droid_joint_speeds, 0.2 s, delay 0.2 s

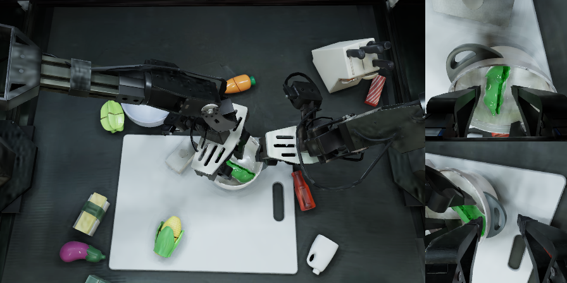R joints 5 -5 45 -26 27 112, 2 -111 54, 16 42 -89, 11 -91 -40, 40. L joints 5 29 -1 -15 52 -140, -10 -41 36, -19 -21 -96, 88 -47 -7, 41. Camera -225 13 761, 35 -2 -94, -2 -100 1

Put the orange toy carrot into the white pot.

[0.08, -0.23, 0.01, 0.12, 0.22, -0.32, 0.31, 0.04, -0.13, -0.02, 0.02, 0.14, -0.01, 0.35]
